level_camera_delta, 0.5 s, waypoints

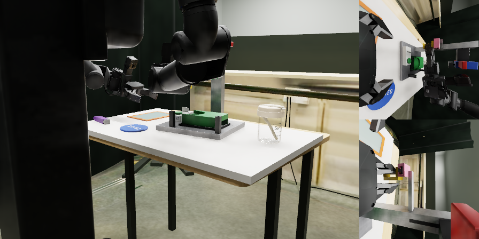R 34 112 1232, 52 13 84, 85 0 -53, 27. L -116 186 1261, 79 35 -50, -53 -1 -85, 106. Camera 276, 0 21 98, 100 0 0

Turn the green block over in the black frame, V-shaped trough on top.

R480500465501499499505 L501501500500500499501
